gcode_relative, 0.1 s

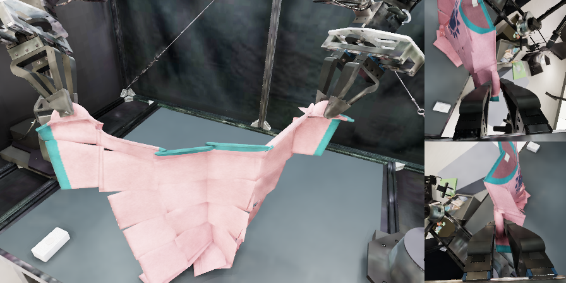R -60 -211 382, -54 37 -76, 74 64 -21, 11. L -246 83 402, -12 -62 -78, -75 -45 48, 11. Camera -472 -222 588, 74 34 -57, 43 -90 2

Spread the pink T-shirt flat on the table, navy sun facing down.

T1 G91 G1 X-3.1 Y0.1 Z3.7 A-0.3 B0.3 C-1.0 S0.0
T2 G91 G1 X-0.6 Y2.1 Z1.9 A-0.4 B-0.1 C-0.4 S0.0
